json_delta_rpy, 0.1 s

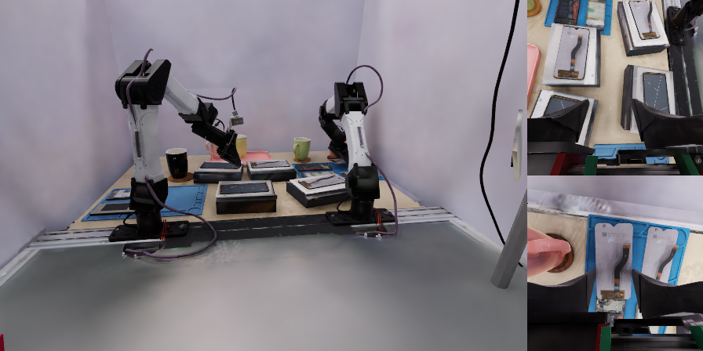R 465 -445 51, 5 -68 -73, -99 -11 4, 72. L 291 50 114, -2 -85 -53, -99 -4 11, 85. Camera -662 72 419, 93 -11 -36, -12 -99 0

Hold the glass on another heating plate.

{"right": {"position": {"x": 0.6, "y": -0.7, "z": -2.6}, "rotation": {"roll": -0.1, "pitch": 0.0, "yaw": 0.2}, "grip": 0.72}, "left": {"position": {"x": 16.4, "y": -8.2, "z": -1.4}, "rotation": {"roll": -0.1, "pitch": 0.0, "yaw": 0.2}, "grip": 1.00}}
